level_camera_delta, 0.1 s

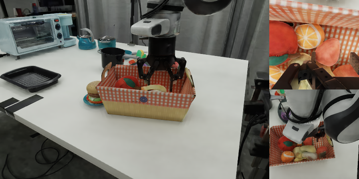R 76 257 486, 1 100 -3, 100 -1 -6, 64. Camera 316, 0 47 88, 100 1 0

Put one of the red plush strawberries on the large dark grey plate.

R493515503503501499460
